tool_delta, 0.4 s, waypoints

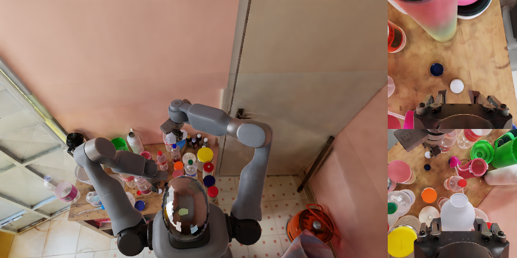R -138 1051 650, -19 97 14, -72 -23 66, 57. L -250 1353 470, 1 100 0, -11 0 -99, 41. Camera 1407, -2 83 56, 100 2 0

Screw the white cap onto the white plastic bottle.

R494501499501499498481 L500498506500499500499
